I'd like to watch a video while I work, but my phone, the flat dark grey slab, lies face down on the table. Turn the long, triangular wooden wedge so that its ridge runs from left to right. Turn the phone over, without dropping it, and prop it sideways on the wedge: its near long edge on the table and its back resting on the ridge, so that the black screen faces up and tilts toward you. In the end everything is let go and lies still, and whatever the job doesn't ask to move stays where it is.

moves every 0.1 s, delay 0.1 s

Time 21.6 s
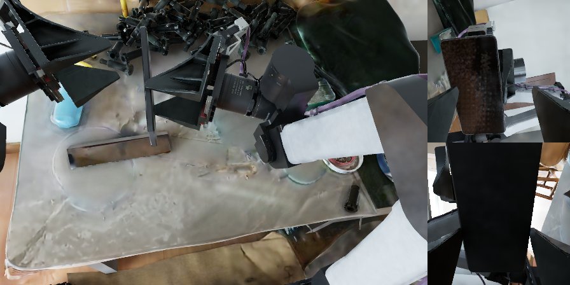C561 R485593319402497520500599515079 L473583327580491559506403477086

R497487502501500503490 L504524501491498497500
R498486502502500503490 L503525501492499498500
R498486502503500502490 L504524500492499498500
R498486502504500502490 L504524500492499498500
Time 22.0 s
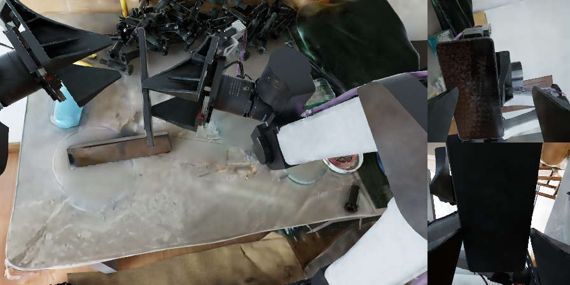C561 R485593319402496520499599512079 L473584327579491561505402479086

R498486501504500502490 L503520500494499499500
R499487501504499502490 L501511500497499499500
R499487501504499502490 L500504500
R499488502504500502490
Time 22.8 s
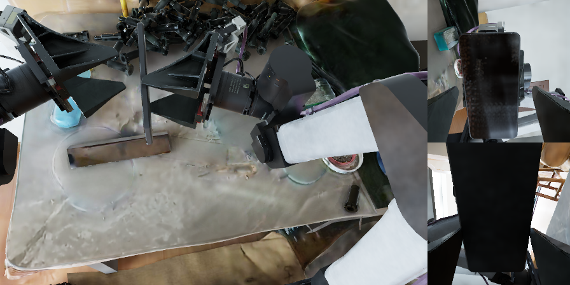C561 R484591319402494520497599514079 L474589327578493562503401485086

hold
hold
R500502500
R500502500
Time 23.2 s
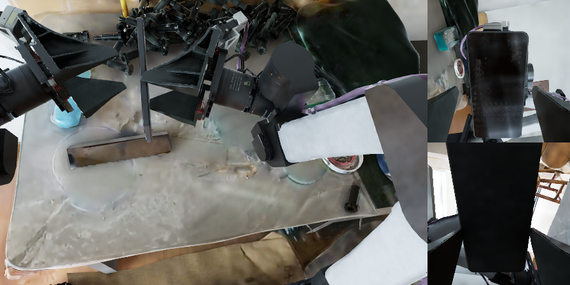C561 R484590319402493520497599516079 L474589327578493562503401485086

hold
hold
hold
L504501499500502500500
L508501499
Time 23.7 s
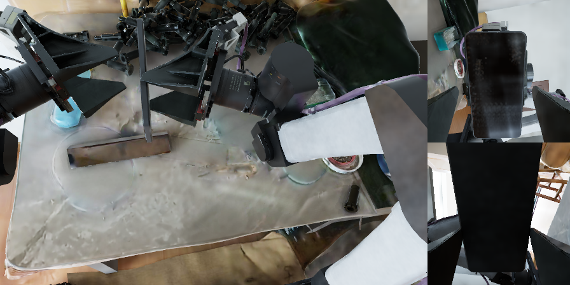C561 R484590319402494520497599515079 L474589327578493562503401485086

L510502498500503500500
L509500499500503501500
L508501499500503501500
L508500499
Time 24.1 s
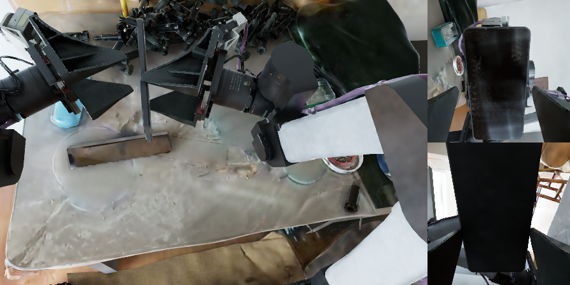C561 R484590319402494520497599515079 L477590326580493560503401485086

L507499500501503501500
L504499501
L501499501
L500498502
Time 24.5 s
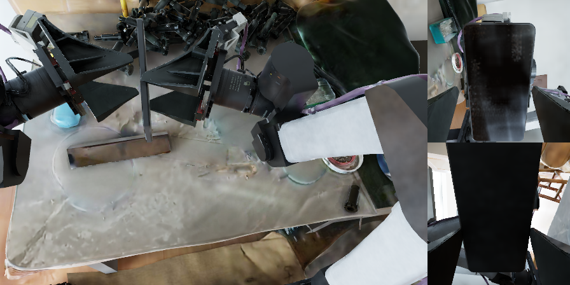C561 R484590319402494520497599515079 L479590326581494558502401486086

L500498502
L500497501
L500496502
L500496502
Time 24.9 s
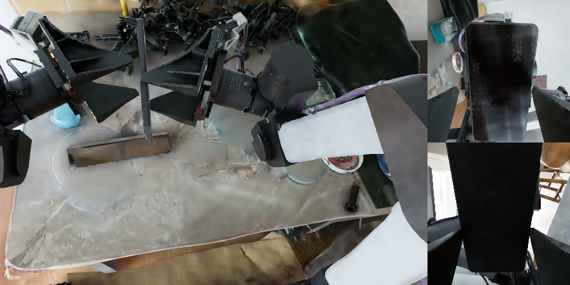C561 R484590319402494520497599515079 L479591326581494558502401487086

L500496502
L500498501
hold
hold
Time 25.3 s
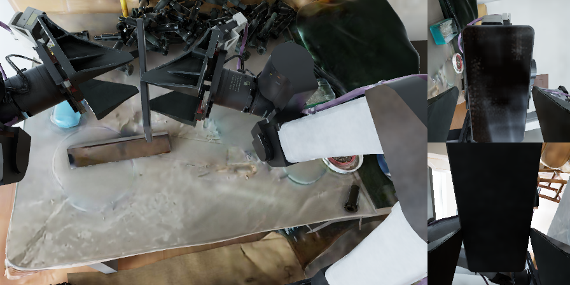C561 R484590319402494520497599515079 L479590326581494558503401485086

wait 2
L503499499
L506499498500501500500
L508499497
L508499497500502500500
L508499497
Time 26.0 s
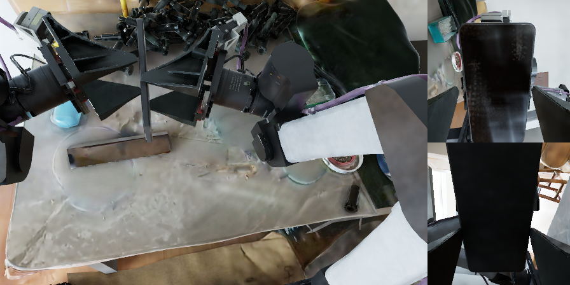C561 R484590319402494520497599515079 L481590326582494556503401485086

L508499497500502500500
L508499496
L505499497
L502499498
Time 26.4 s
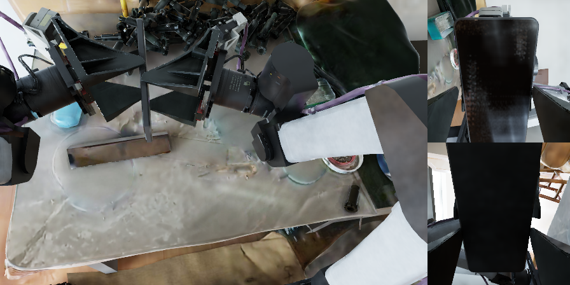C561 R484590319402494520497599515079 L483590325584494554503401485086

hold
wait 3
L500498499
hold
L500498499
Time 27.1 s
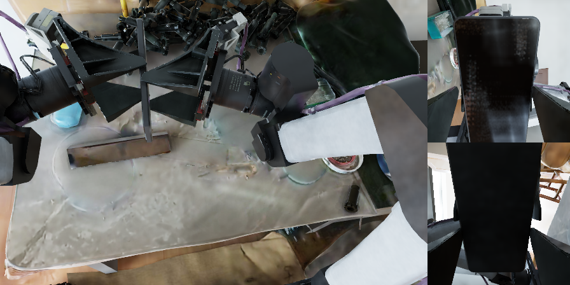C561 R484590319402494520497599515079 L484590325584494554503401485086

L500498499
L500498499
L500498499
L500498499
L500498499501500499473
L500499499500500499473
L500501499500500500482
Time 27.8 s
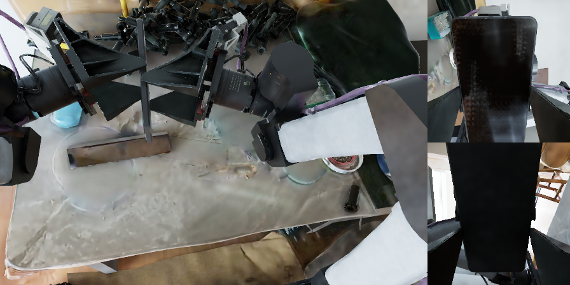C561 R484590319402494520497599515079 L484590325584494554503401484078

L500501499499500500482
L500501499499500499482
hold
hold
hold
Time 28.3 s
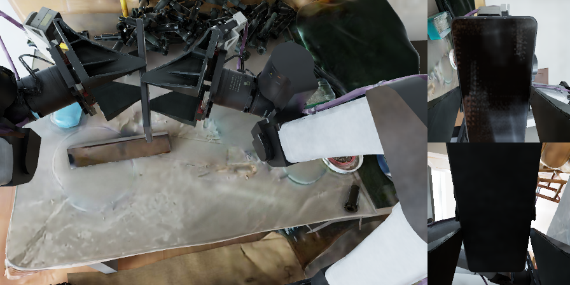C561 R484590319402494520497599516079 L484589325584493554503401484078

hold
R500501501500500500514
R500501501499500500509
R500500501499500500507
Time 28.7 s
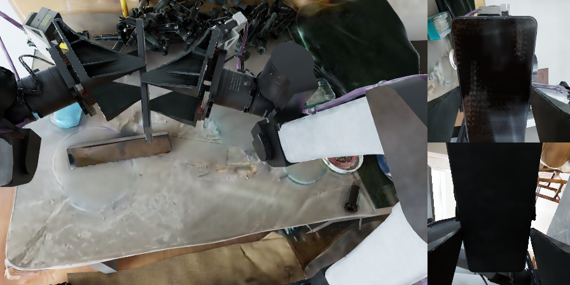C561 R484590319402494520497599516082 L484590325584493555502401484078

hold
hold
hold
R514500503
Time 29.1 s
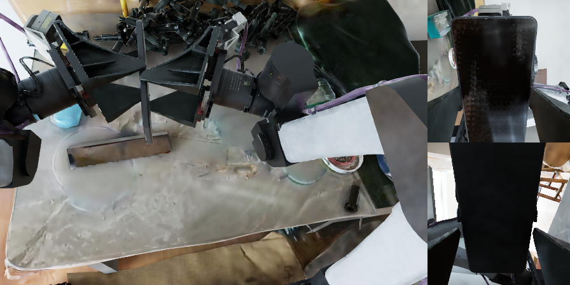C561 R484590319402494520497599515086 L484590324584494555502401486078

R529499506501501499500
R539498506501501498500
R544496501501502496500 L500500501504503505490
R544498493500502494500 L499500501506504510490
R542498489502502493500 L499498501510506513490
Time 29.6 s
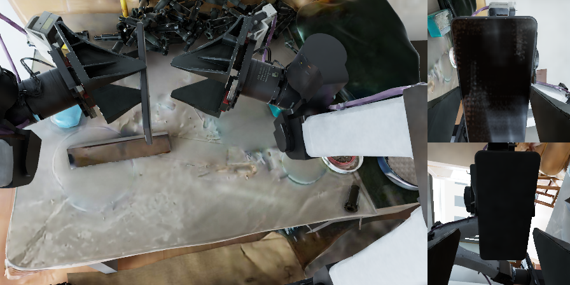C561 R496587323404495526499599515086 L484592324584496554503401489078

R541496487504503491500 L497489499518507516490
R541495485505505489500 L496482499523508517490
R538493484509505489500 L496480498525508516490
R536489484513506487500 L495482498526509518490
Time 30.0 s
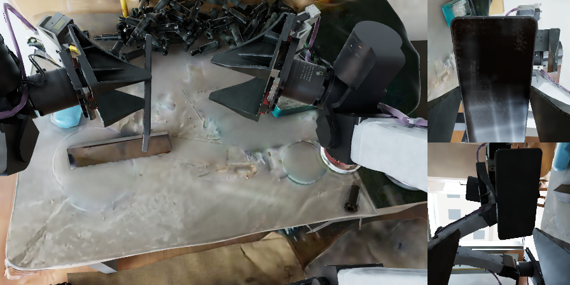C561 R510583321406506535509599508086 L484595324587507549514402488078

R535486485513508486500 L494486498525510519490
R526484491516506488500 L494484499525509516490
R526478493519507486500 L493482500530510517490
R529480492514510484500 L493483499528512519490
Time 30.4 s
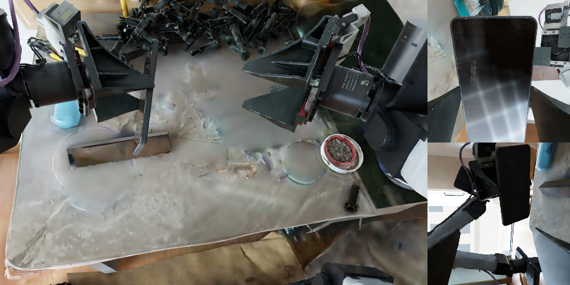C561 R520579316411516544522597509086 L484597323589517542528406479078

R523486496513508487500 L493484499530513521490
R513490502515503490500 L493483502535514522490
R505499504508500494500 L492485504536514522490
R504504503502500497500 L492488504534514523490
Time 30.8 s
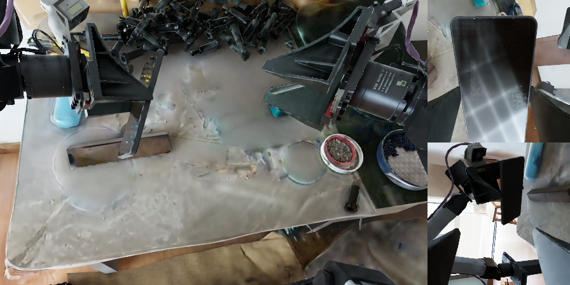C561 R525574313417521552534593516086 L482599321589530534542415467078

R504502503 L494490504532515523490
R503500503 L495492504531515522490
R502500502 L495494505529515522490
L494497504527515521490
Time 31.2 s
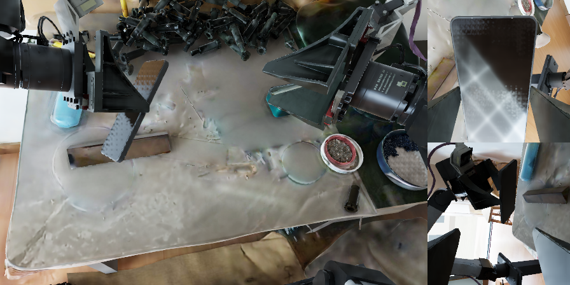C561 R526575314418522553536592518086 L481600319585544530553435446078

L495497504525515521490
L495497503524514521490
L495498503523514521490
L494497502523514521490
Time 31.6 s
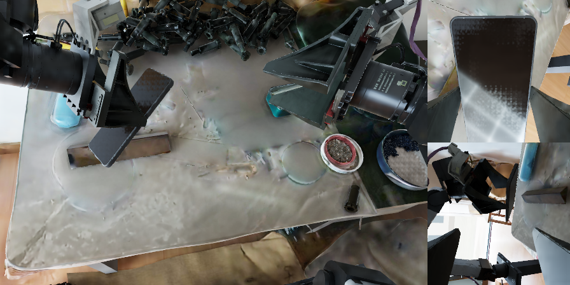C561 R526575314418522553536592518086 L479605318577557527557457430078

L494495502523514521490
L494496500522513521490
L494500497520513521490
L493506494517512521490
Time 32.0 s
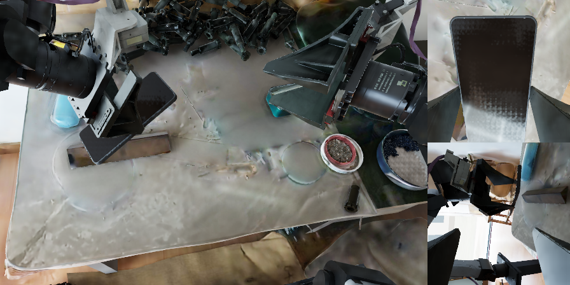C561 R526575314418522553536592518086 L478607319567568530554483418078

L492512494516512522490
L491514494516512522490
L490515494516512523490
L490516494516512523490
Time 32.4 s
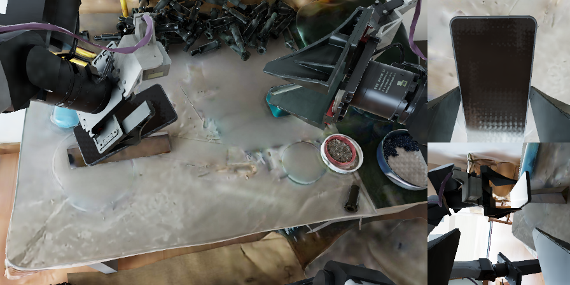C561 R526575314418522552536592518086 L477612317555577533546506411078

L490520495516512523490
L489524494515511523490
L489526494512509520490
L489524495508507516490
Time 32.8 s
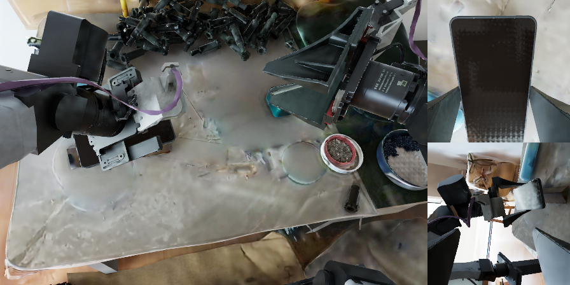C561 R526575314418522552536592518086 L476621316542581540532528409078

L490519497507506512490
L492516498505505509490
L494516496503504507490
L496516495502504506490
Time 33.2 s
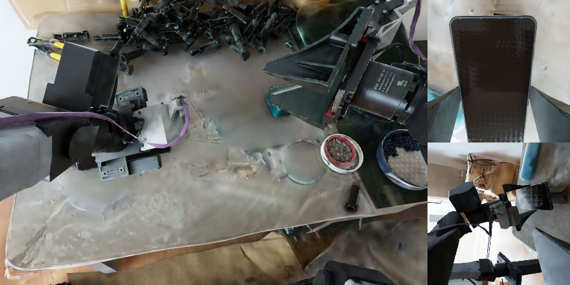C561 R526575314418522552536592518086 L475627316536582545525538411078

L496514495501504506490
L496515495499503505490
L496515496499503504490
L497517496499502503490
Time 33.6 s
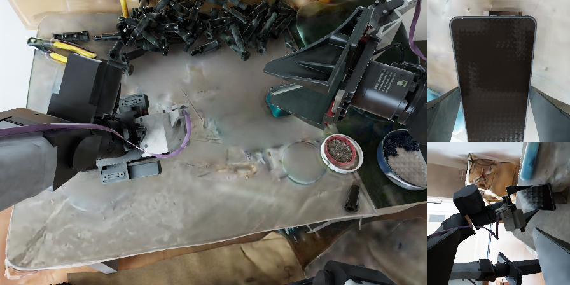C561 R526575314418522552536592518086 L474629316534582546523541412078

L497518494498502503490
L497515494498502503490
L497511494498502503490
L498508495498502502490
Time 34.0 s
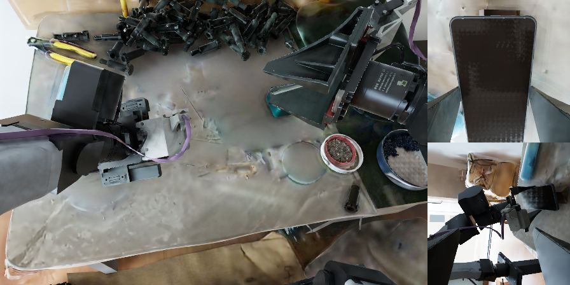C561 R526575314418522552536592518086 L474632316533582546523541412078

L498507496498503502490
L498507496498503502490
L498507496498502502490
L498506496
L499505496
